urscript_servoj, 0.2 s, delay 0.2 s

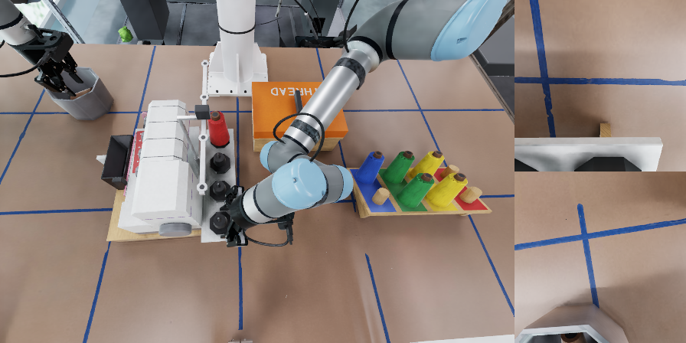R joints 33 -128 129 -48 114 -15, 219 -537 152, -2 6 -100, 99 -16 -2, 55. L joints -47 -161 -30 -148 -133 -167, 683 -48 127, 2 -48 -88, 100 3 0, 71. Camera 801 6 705, -41 7 -91, 6 100 5
servoj([0.5823, -2.2289, 2.2549, -0.8423, 1.9878, -0.2536]) # right
rq_move(95) # right
servoj([-0.8183, -2.8121, -0.5214, -2.5879, -2.3205, -2.9132]) # left
rq_move(49) # left

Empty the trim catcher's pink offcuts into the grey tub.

servoj([1.0335, -1.7330, 1.8455, -0.6758, 2.5030, -0.4396]) # right
rq_move(129) # right
servoj([-0.8860, -2.5942, -0.9860, -2.2879, -2.3838, -2.7749]) # left
